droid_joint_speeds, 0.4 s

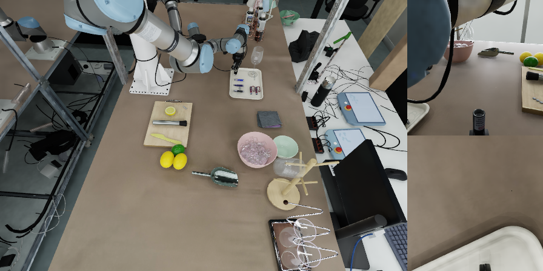R joints 33 -13 34 -73 113 -88, 568 95 33, 0 0 -100, 47 88 0, 3. L joints -17 -115 -80 -187 -86 -12, 349 22 125, 30 -89 -35, -95 -32 0, 12. Camera 417 -1132 1011, -3 57 -82, 100 6 0

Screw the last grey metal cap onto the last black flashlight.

[-0.07, -0.39, 1.03, -0.62, -0.04, 0.06, 1.00, 0.00, 0.00, 0.00, 0.00, 0.00, 0.00, 1.00]
